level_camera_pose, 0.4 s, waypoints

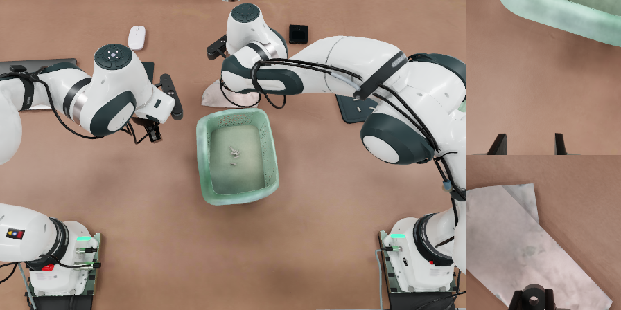R 13 966 607, -5 100 3, 74 1 67, 22. L -229 860 394, 0 100 1, 37 1 -93, 42. Camera 1035, 0 94 35, 100 1 0
R503741402495600503574501567022 L443715348500600501537501407042

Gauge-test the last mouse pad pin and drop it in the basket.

R501753401496600505576500565000 L444716348500600500536500407042
